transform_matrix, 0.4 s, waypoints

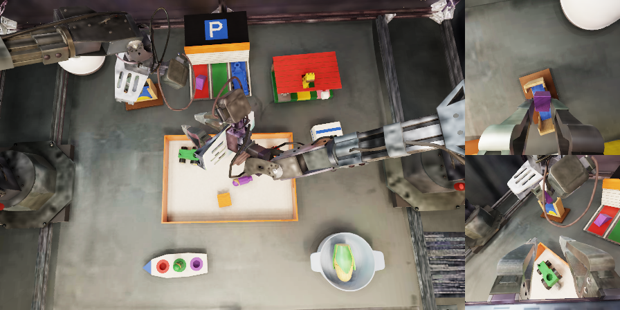R 98 67 133, 53 77 -36, 68 -64 -37, 33. L 222 217 75, 6 25 -97, 98 -19 1, 19. Camera -108 -17 725, 22 1 -98, -4 -100 -2
right matrix: 0.509 0.678 0.530 0.098 0.048 -0.637 0.769 0.067 0.859 -0.366 -0.357 0.133; gripper: 0.033
left matrix: 0.180 0.982 0.056 0.222 0.950 -0.188 0.248 0.217 0.254 0.009 -0.967 0.075; gripper: 0.019

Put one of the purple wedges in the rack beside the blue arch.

right gripper: 0.034
left matrix: 0.176 0.983 0.045 0.217 0.948 -0.181 0.262 0.222 0.266 -0.004 -0.964 0.070; gripper: 0.007
